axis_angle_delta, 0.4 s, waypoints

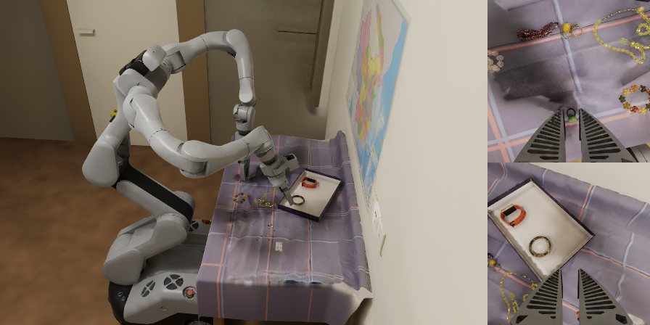R 573 -118 98, 36 16 -92, 42 -91 1, 29. L 362 121 28, 0 0 -100, -23 -97 0, 26. Camera 539 -1547 1255, -9 82 -56, 99 11 0

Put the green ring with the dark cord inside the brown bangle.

right position: -3.1 -6.0 1.1; rotation: 0.59 -0.57 -0.57 0.9; gripper: 3.0
left rotation: 0.40 0.53 0.75 0.1; gripper: 2.6
